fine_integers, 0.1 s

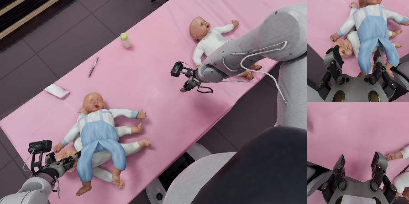R 377 -292 112, 26 22 -94, 43 -90 -9, 83. L 421 334 218, 39 -30 -87, -46 -88 9, 94. Camera 239 29 924, 20 -15 -97, -62 -79 0
37744,-29240,11155,-28716,-6285,-4653,8323,42112,33398,21825,27753,-6492,6894,9353

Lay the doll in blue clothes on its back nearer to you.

38666,-26463,11370,-28530,-6836,-4593,8416,41937,33333,21855,27810,-6739,6328,9254
